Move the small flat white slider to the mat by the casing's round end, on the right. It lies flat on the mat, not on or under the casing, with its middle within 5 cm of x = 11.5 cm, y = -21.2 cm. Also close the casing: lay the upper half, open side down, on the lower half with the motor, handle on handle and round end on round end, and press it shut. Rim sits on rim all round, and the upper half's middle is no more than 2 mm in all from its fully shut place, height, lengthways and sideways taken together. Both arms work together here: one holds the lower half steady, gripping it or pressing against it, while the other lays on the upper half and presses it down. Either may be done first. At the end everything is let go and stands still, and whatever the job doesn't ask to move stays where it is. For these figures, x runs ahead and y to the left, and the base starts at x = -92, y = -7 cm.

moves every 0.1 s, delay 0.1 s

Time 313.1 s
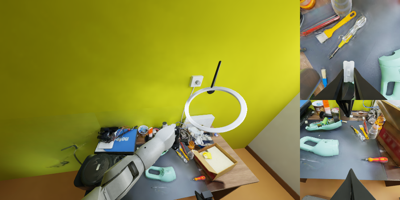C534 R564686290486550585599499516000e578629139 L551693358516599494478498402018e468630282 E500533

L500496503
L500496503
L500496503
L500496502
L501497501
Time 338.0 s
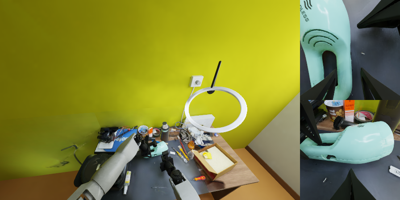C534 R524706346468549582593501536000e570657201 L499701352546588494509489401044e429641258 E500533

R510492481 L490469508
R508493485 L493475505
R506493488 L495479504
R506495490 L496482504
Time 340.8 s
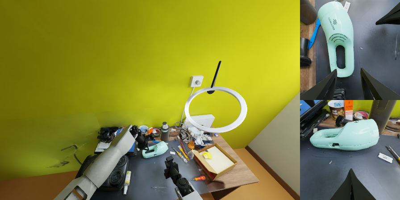C534 R528701337469549581593501536000e575655189 L495686356546589496510490401044e423637260 E500533

hold
hold
hold
hold
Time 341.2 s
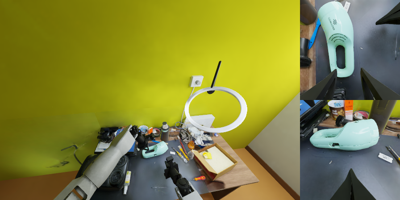C534 R528701337469549581593501536000e575655189 L495686356546589496510490401044e423637260 E500533

done
